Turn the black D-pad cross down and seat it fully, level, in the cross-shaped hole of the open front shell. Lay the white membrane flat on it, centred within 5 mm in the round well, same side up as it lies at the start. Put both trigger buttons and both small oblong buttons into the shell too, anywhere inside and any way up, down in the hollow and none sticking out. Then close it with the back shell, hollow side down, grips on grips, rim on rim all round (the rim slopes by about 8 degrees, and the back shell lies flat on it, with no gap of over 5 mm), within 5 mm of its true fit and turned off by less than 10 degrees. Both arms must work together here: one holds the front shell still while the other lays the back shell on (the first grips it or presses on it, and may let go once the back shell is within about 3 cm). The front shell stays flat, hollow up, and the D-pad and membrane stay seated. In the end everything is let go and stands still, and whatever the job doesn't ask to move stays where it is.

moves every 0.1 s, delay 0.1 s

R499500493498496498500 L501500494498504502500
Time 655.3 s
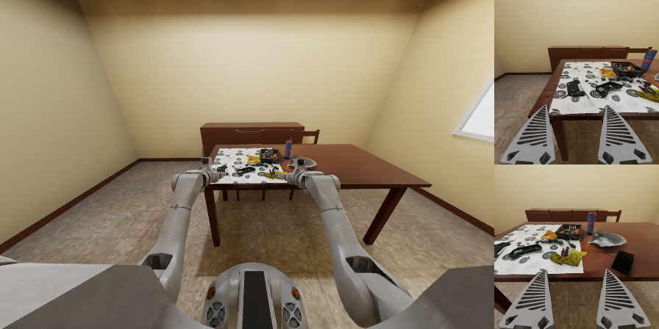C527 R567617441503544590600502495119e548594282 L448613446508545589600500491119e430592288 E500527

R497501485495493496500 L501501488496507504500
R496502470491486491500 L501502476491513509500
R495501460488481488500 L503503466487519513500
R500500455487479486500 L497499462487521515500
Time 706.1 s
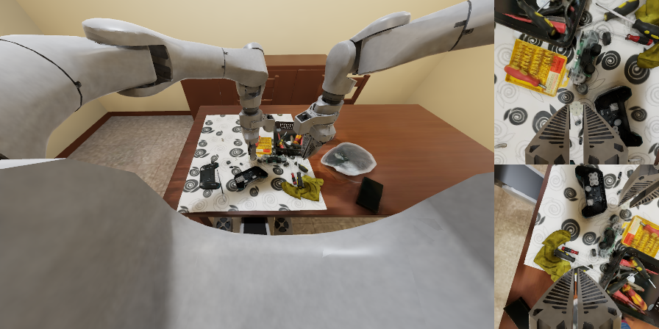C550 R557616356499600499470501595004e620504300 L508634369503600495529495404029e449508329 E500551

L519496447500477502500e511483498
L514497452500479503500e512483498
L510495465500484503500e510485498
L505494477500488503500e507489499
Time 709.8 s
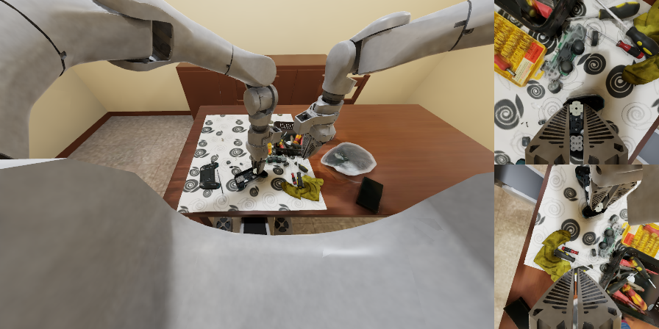C550 R557616356499600499470501595004e620504300 L512638356502600495548495412031e457498327 E500551

hold
hold
hold
hold
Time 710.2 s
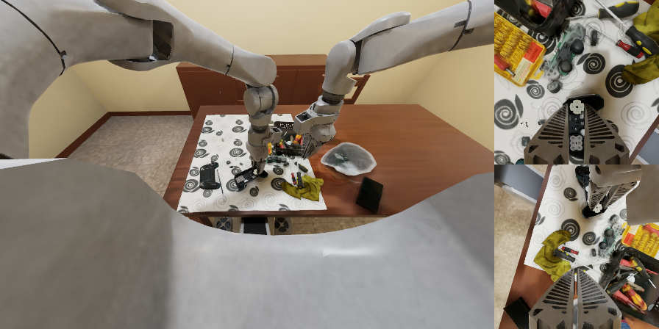C550 R557616356499600499470501595004e620504300 L512638356501600496547496412033e457497327 E500551

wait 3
L500495500
L500489500
L493483505500497500500
L485479510500494501500e495480496
L468487522500488501500e488485497
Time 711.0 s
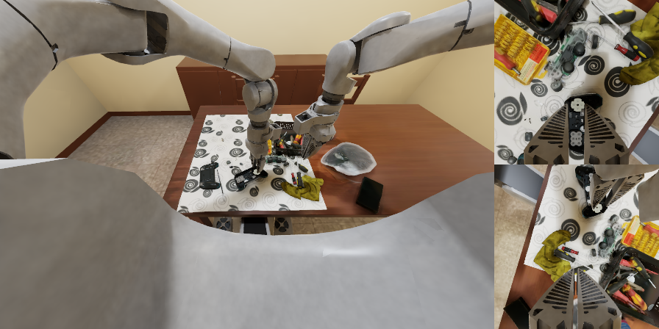C550 R557616356499600499470500595004e620504300 L509633357501600495552495414033e455495327 E500551

L458495533501482500500
L460506531501483500500
L468514525500487500500
L483516512500493500500
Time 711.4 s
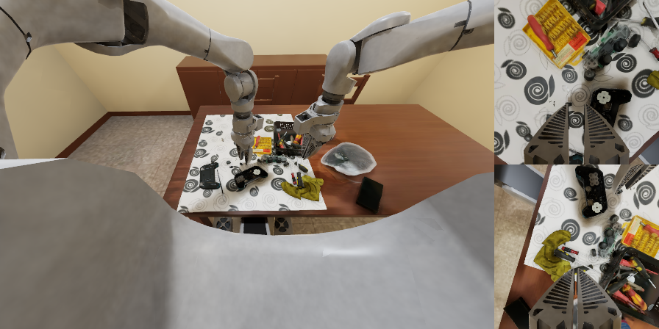C550 R557616356499600499470501595004e620504300 L494634369502600496568496427033e450493327 E500551

L492514505
L499508501
L499504500
hold
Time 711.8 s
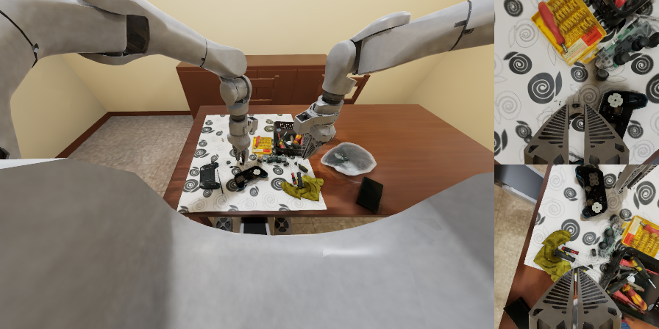C550 R557616356499600499470500595004e620504300 L492637370502600496570496429033e449496327 E500551

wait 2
L498504500500501500495
L497506499500502500495
L498506497
L499506498
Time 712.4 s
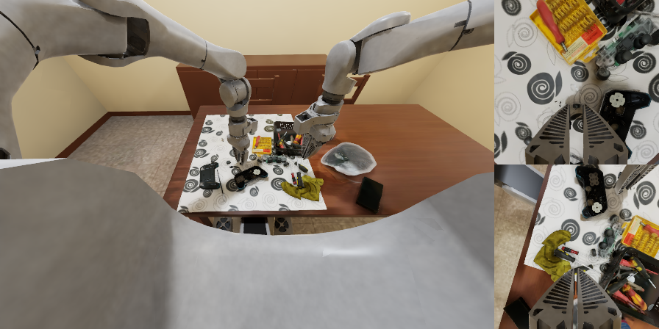C550 R557616356499600499470500595004e620504300 L492639369502600496569496428028e448497328 E500551

L499507500
L500506500
L500504500
L500502500e505498500
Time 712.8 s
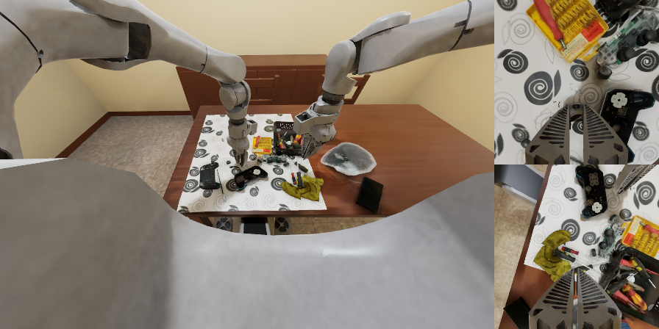C550 R557616356499600499470500595004e620504300 L492641369502600496569496428028e449498328 E500551

Le505497499
L500500500
hold
hold
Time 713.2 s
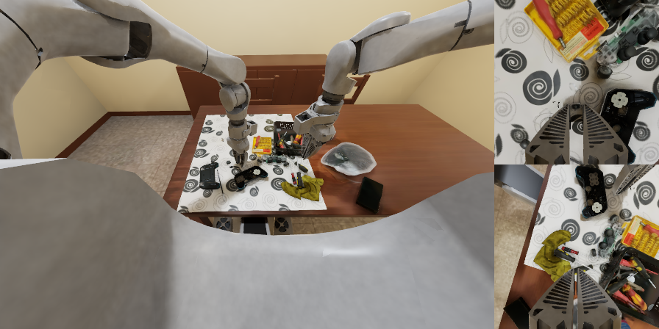C550 R557616356499600499470500595004e620504300 L491641369502600496569496428028e449497328 E500551

hold
hold
L500500500500500500485
L500500500500500500485
L500500500499500500493
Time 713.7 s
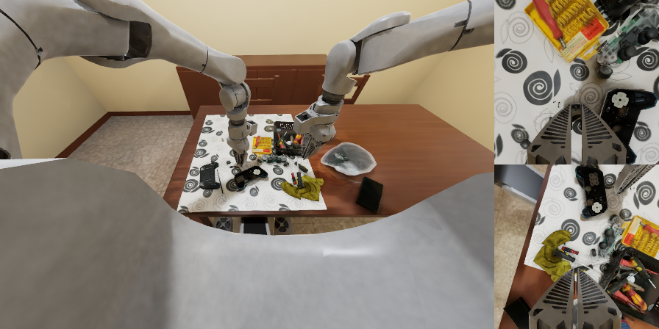C550 R557616356499600499470500595004e620504300 L492641369502600496569496428018e449497328 E500551

L501500500499500500495
L499500500500500500495
L499500499500500500495
L500500500500500500505
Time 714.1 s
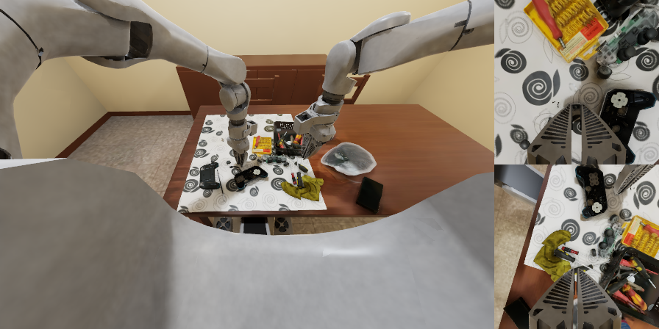C550 R557616356499600499470500595004e620504300 L492641369502600496569495428018e450497328 E500551

hold
hold
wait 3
L500494500
L500489500
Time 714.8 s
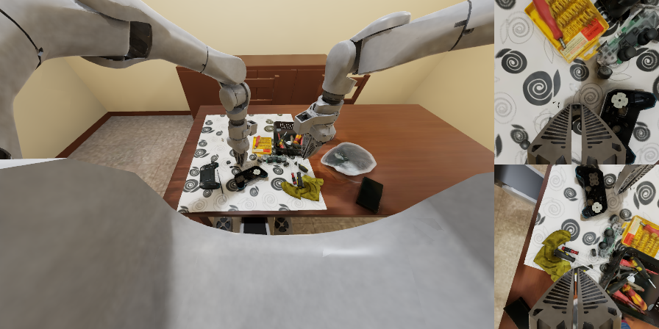C550 R557616356499600499470500595004e620504300 L491640369502600496569496428018e449496327 E500551

L500483497500506500500
L500479494500512500500
L500483488500524500500
L500489483500534500500
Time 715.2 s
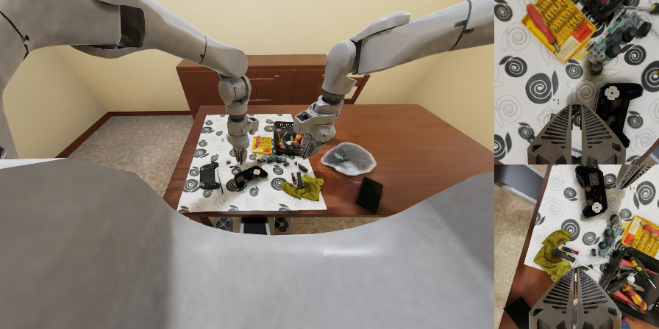C550 R557616356499600499470500595004e620504300 L492634367501600496554496416018e448492326 E500551

L501494477499538500500
L503495477500539499500
L504495477500540498500
L505493476500541499500
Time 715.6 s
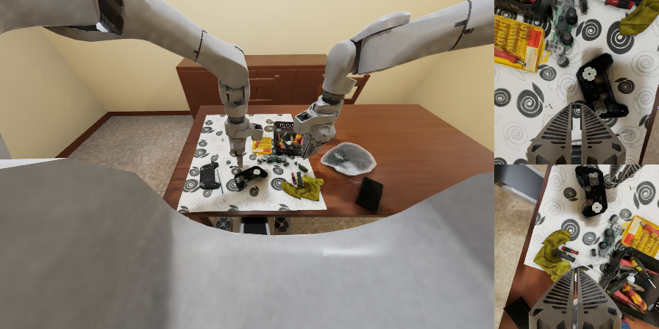C550 R557616356499600499470500595004e620504300 L492633356498600496494496400018e445485324 E500551

L506494476500541499500
L506495475499541499500
L506496473499541499500e495487494
L506497472500542499500e494489494
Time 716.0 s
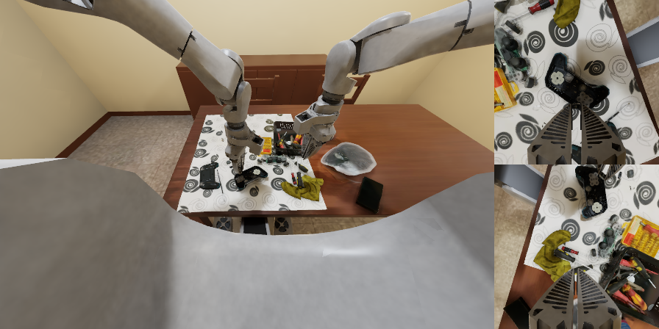C550 R557616356499600499470500595004e620504300 L494632347496600498445496416018e444479321 E500551

L504500472499538499500
L504501474498534499500
L503503483499522499500
L502504490499511500500
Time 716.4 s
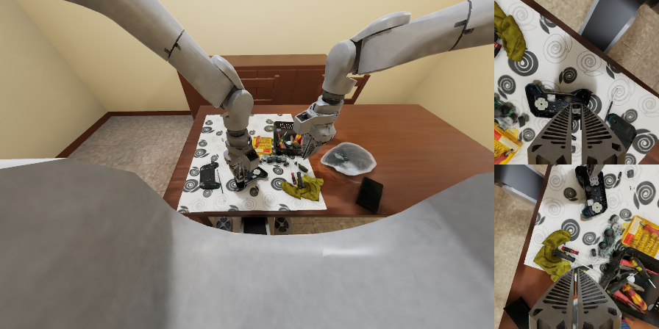C550 R557616356499600499470500595004e620504300 L494633337496600499414496450018e444476320 E500551

L501503496500504500500
L501501498
hold
hold
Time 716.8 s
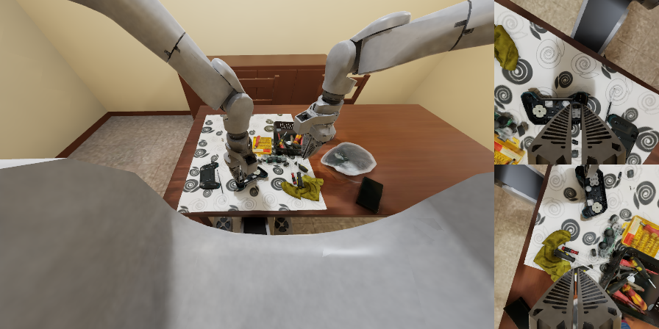C550 R557616356499600499470500595004e620504300 L494633336496600499413496451018e445476320 E500551

hold
L501502499
L501504500
L500506499
L500507500
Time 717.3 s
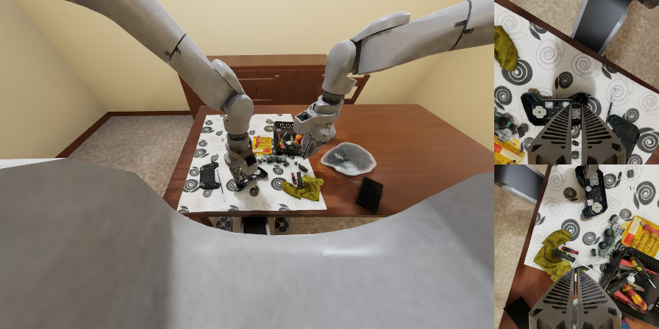C550 R557616356499600499470500595004e620504300 L494634336496600499412496452018e445477320 E500551

L500506500
L500505501
L500505501
L499504501
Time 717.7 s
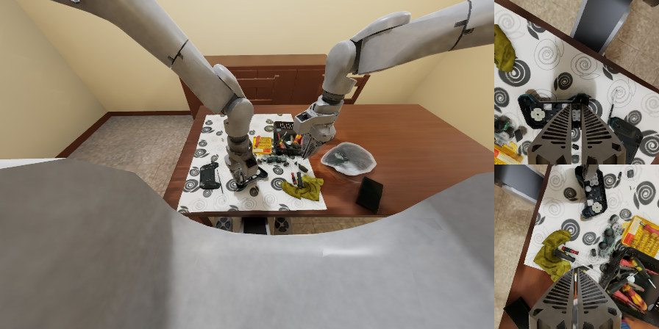C550 R557616356499600499470500595004e620504300 L495636335496600498412496452018e446478321 E500551

L499502501
hold
hold
L500500501500500500514
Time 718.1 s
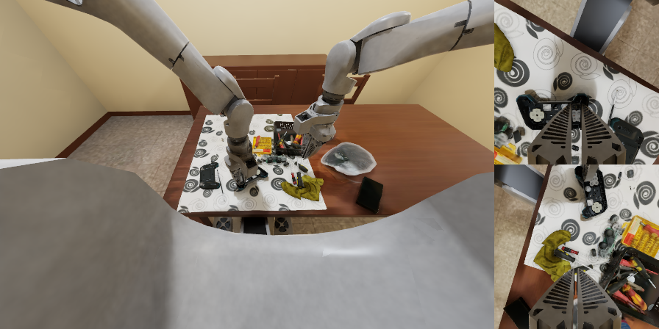C550 R557616356499600499470500595004e620504300 L494637335496600499412496452020e446479321 E500551

L500500501500500500507
hold
hold
hold
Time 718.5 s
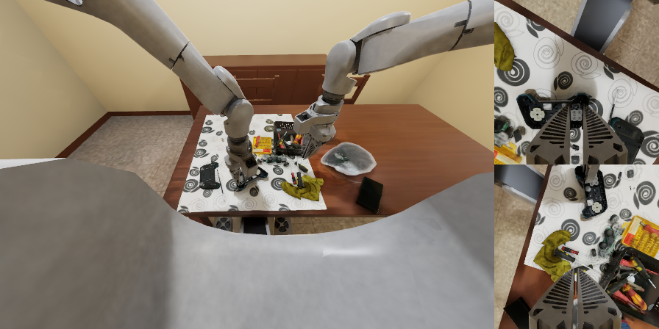C550 R557616356499600499470500595004e620504300 L494637336496600499412496452025e446478321 E500551

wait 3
L500496500
L500491500
L498484504500502500500
L497479508500504499500
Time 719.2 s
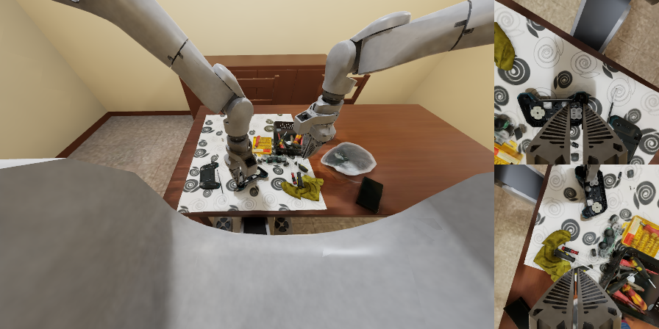C550 R557616356499600499470500595004e620504300 L494633336496600498411496454025e444477320 E500551

L490485525500510499500
L483492538500514500500
L479499546500516500500
L478504547500517499500
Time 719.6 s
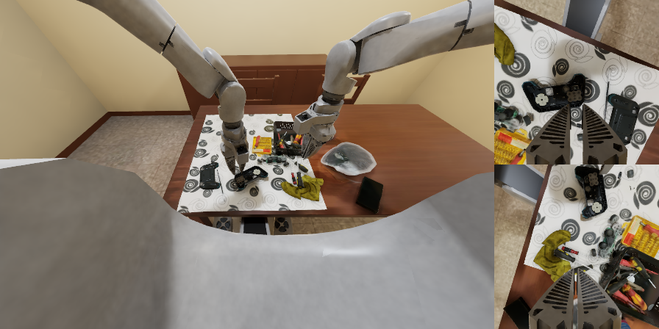C550 R557616356499600499470500595004e620504300 L488630350496600500405496470025e442477320 E500551

L479510541499514499500e492525511
L483513534499512500500e496527511
L490513518499507500500
L496511506499503500500
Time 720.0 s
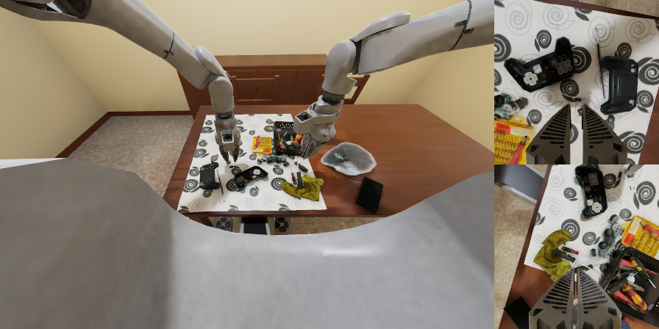C550 R557616356499600499470500595004e620504300 L479635364495600501401495487025e440484323 E500551

L501505501
L501502500
hold
L502500499
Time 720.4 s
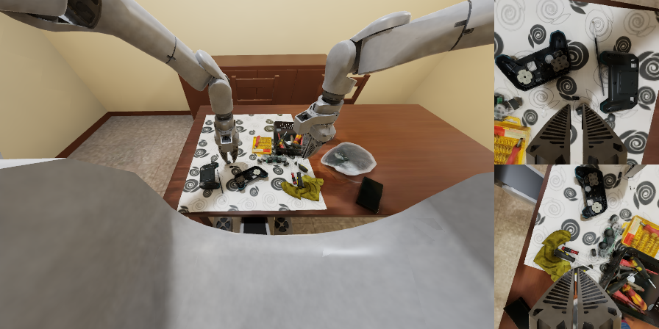C550 R557616356499600499470500595004e620504300 L480636364496600500401496488025e440486324 E500551

L502500499
L502500499
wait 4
L501501497500499499500
L501502495500498499500
L500502497
L499502498500497500500
L500503497500497500500
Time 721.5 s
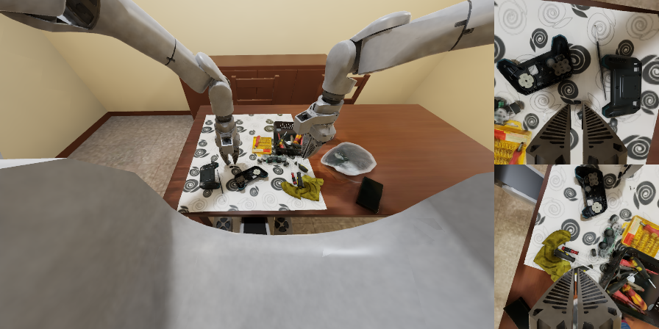C550 R557616356499600499470500595004e620504300 L481637362496600500401496486025e440486324 E500551

L499503497500497500500
L499504498
L499505500
L499507500
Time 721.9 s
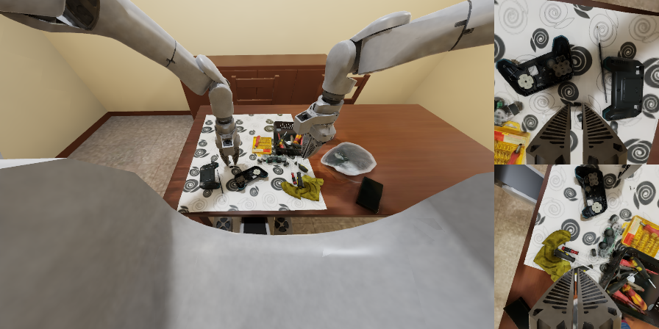C550 R557616356499600499470500595004e620504300 L481638361497600500401497485025e440487324 E500551

L498507501
L498507502
L498506502
L498505502
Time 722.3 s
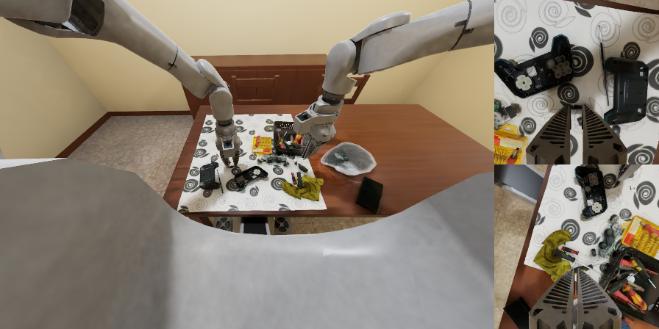C550 R557616356499600499470500595004e620504300 L481640360497600499401497484025e440488325 E500551

L498503502
L498501502
L498501503
L498501503
L498500502
L499500502
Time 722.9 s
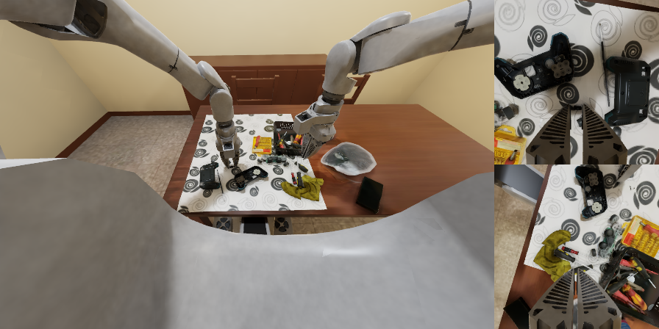C550 R557616356499600499470500595004e620504300 L481641361497600500401497484025e440489325 E500551

hold
hold
L499500500500500501488
L499500500500500501488
L500500500500500500495
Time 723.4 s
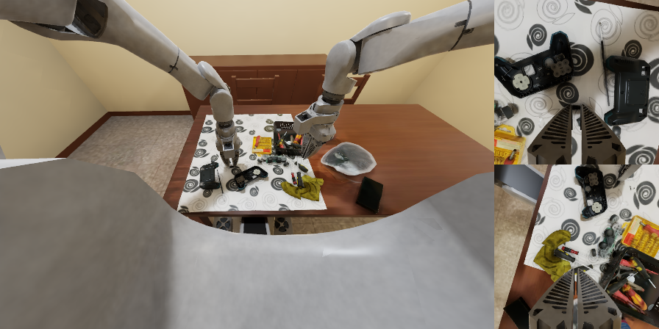C550 R557616356499600499470500595004e620504300 L480641361496600500401496484016e441489325 E500551

hold
hold
hold
hold
L500500500500500500507
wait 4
L500495500
L500490500
L507483497500498500500
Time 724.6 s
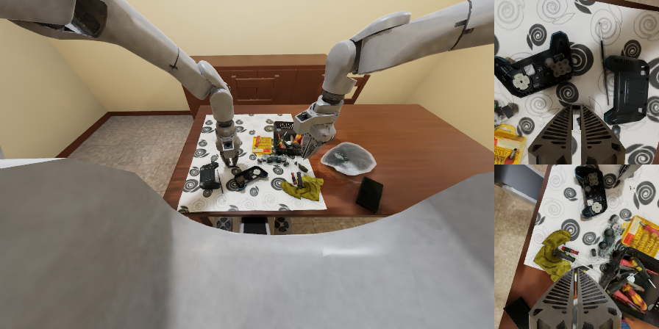C550 R557616356499600499470500595004e620504300 L480640361496600501401496484016e441487324 E500551

L515478493500496500500
L531481489500491500500
L544486484500487500500
L551493480500486501500
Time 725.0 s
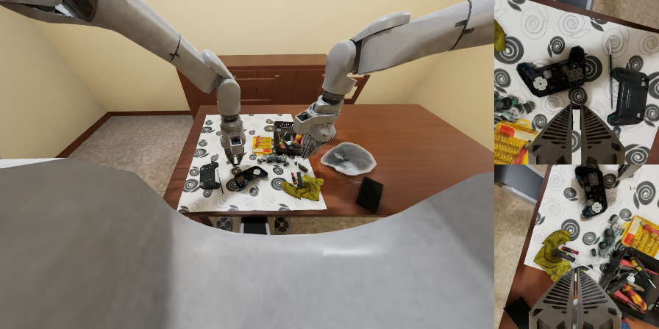C550 R557616356499600499470500595004e620504300 L492633357497600499404497471016e444484323 E500551

L552496479500486501500
L548502479500488501500e524509504
L542506480500490501500e523513504
L525509484499493501500
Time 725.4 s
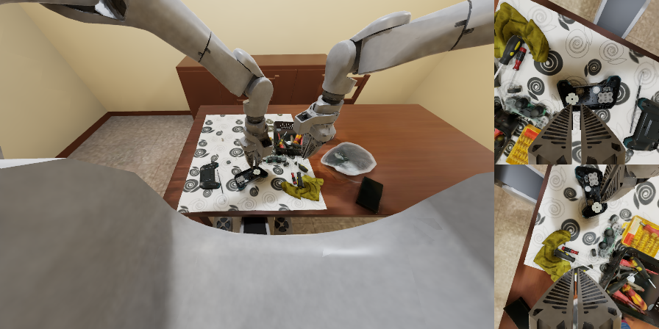C550 R557616356499600499470500595004e620504300 L512631351497600500411497455016e453484324 E500551

L513508490499497501500
L505505496
L502502497
L501500498
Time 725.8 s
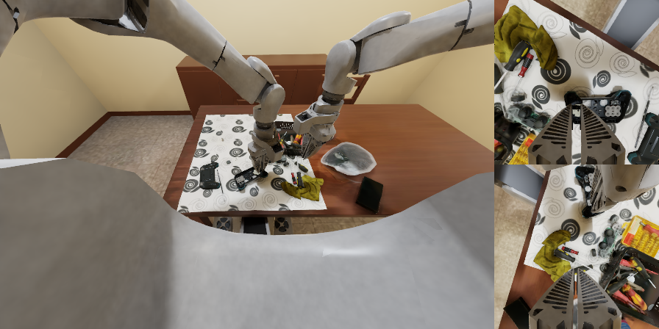C550 R557616356499600499470500595004e620504300 L516633348496600499412496452016e457487324 E500551

hold
hold
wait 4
L500503500500499500500
L500506500
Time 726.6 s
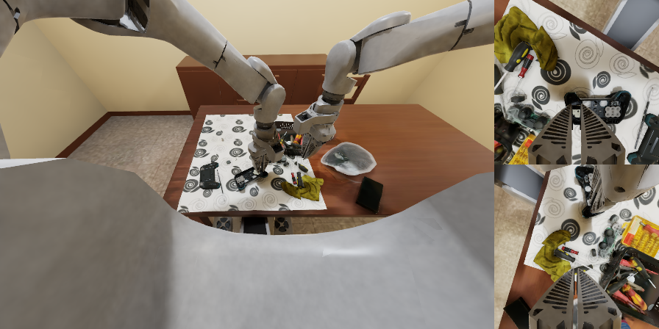C550 R557616356499600499470500595004e620504300 L516634348496600499413496452016e457487324 E500551

L501507500500498500500
L501506500
L500506500
L500505500
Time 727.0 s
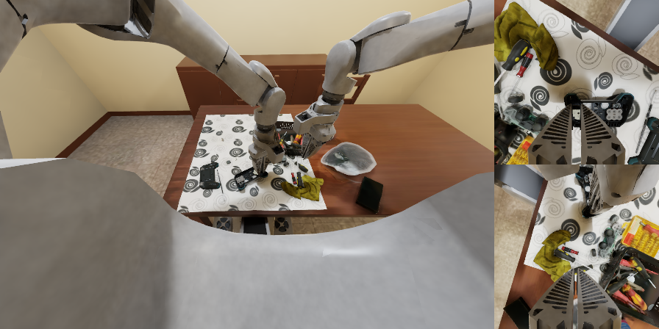C550 R557616356499600499470500595004e620504300 L516636348496600498413496450016e457488325 E500551

L500503500
L500502501
hold
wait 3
L500500501500500500514
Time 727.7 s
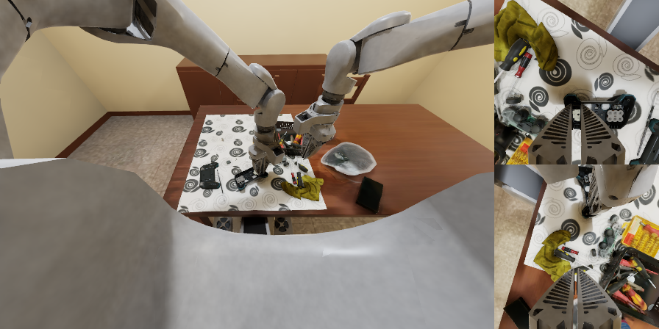C550 R557616356499600499470500595004e620504300 L516637348496600498413496450016e458489325 E500551

L500500500500500500507
hold
hold
hold
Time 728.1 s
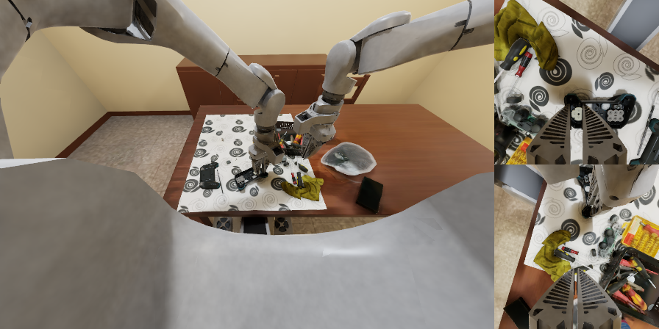C550 R557616356499600499470500595004e620504300 L516637348496600498413496450023e457489325 E500551

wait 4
L500495501
L500489501
L492482504500501500500
L484478507500503500500
L466485515500507500500
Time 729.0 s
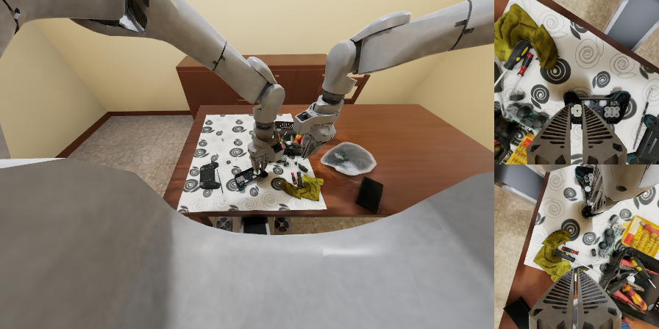C550 R557616356499600499470500595004e620504300 L511631350496600499412495453023e452485324 E500551

L452493522501509499500
L445497525500510499500
L445497526500511499500
L444499527500510499500e461507497
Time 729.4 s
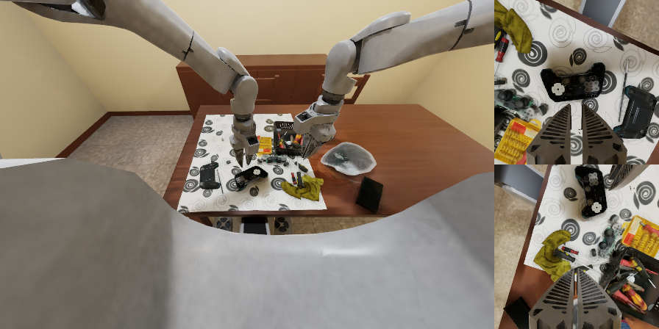C550 R557616356499600499470500595004e620504300 L492631358495600500406495466023e441484323 E500551

L444500526500509499500e462511497
L441504523499509500500
L441506523499509500500
L447508522499508499500
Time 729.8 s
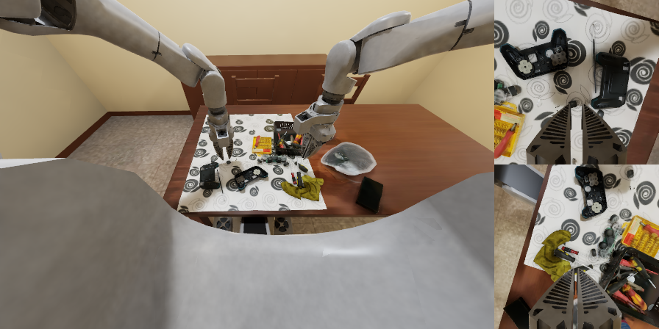C550 R557616356499600499470500595004e620504300 L469631368495600501402496479023e430487322 E500551

L451509519499507499500
L468510511499504500500
L484509504
L495506500
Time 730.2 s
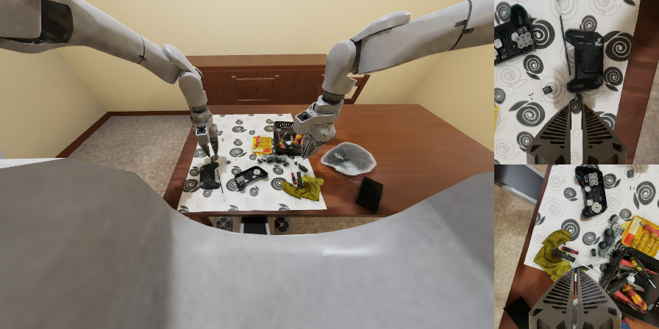C550 R557616356499600499470500595004e620504300 L455635374496600501401496485023e427491323 E500551

L498502500
hold
Le496502499
Le496502499
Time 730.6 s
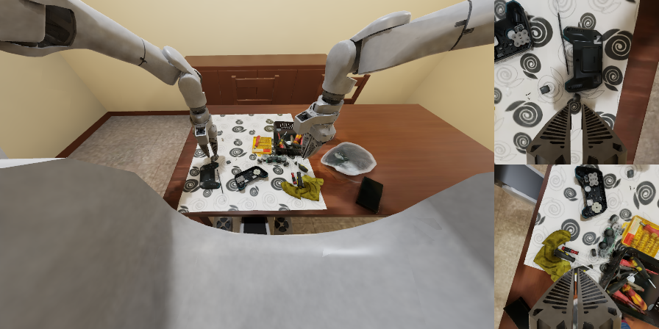C550 R557616356499600499470500595004e620504300 L455635374496600501401496485023e427492323 E500551

L498501498
L498500499
hold
L500501497500504500507
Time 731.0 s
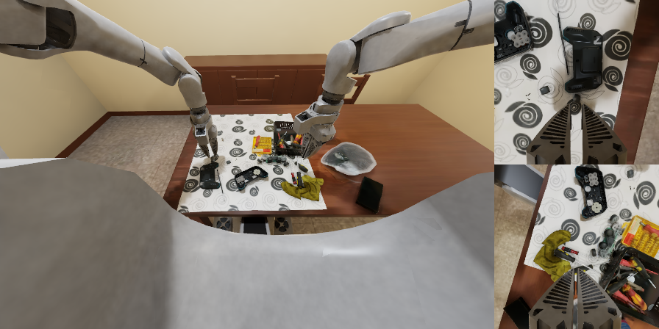C550 R557616356499600499470500595004e620504300 L454636374496600500401496486024e426493323 E500551

L500502495500507500507
L502503494500507499505
L502502494500506499500
L502502494500507500500
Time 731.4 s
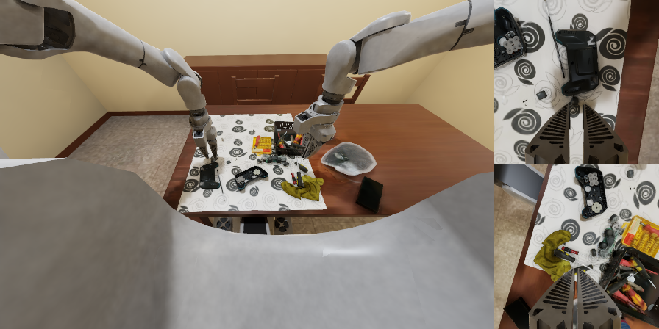C550 R557616356499600499470500595004e620504300 L454637371496600501400496496029e425493322 E500551

L502502494500507500500
L503503497500504500500
L502505499
L502506501
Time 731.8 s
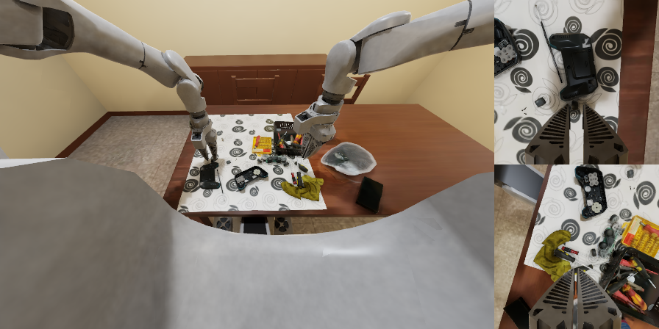C550 R557616356499600499470500595004e620504300 L454639370495600500400495501029e425493323 E500551

L502507501
L502506502
L502505503
L502504503
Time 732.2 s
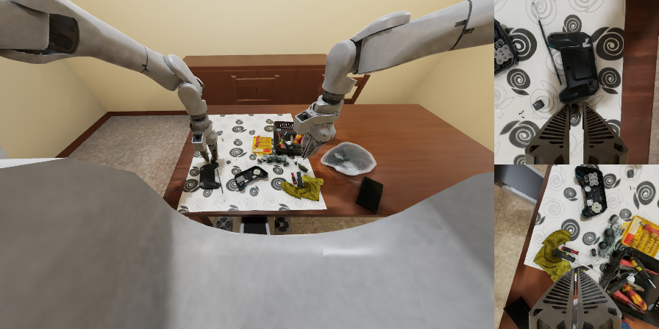C550 R557616356499600499470500595004e620504300 L454641369495600500400495501029e426495323 E500551

L502502503
L502501503
L501500503
L501500503
L502500503
L502500502
hold
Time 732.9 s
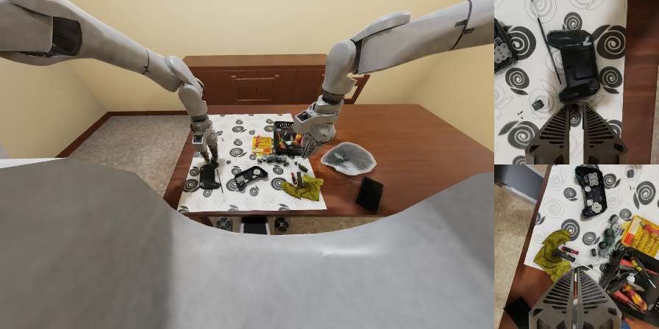C550 R557616356499600499470500595004e620504300 L454641370495600501400495501029e426495323 E500551

hold
hold
hold
L500500500500500500482
L500500500500500500482
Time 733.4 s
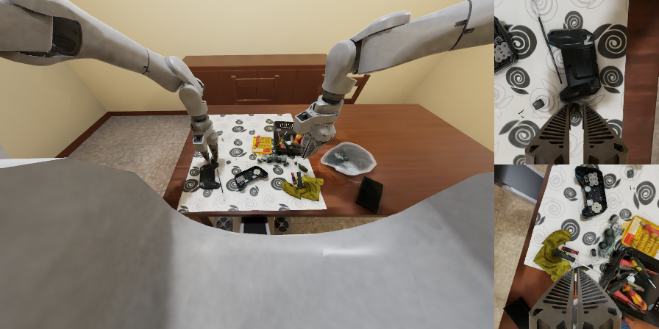C550 R557616356499600499470500595004e620504300 L454641370496600501400496501020e426495323 E500551

L500500500500500500491
L500500500500500500495
L500500500500500500495
L500500500500500500495
L500500500500500500504
L499500500
L499500500
L500500500
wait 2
L500494500
L500488500
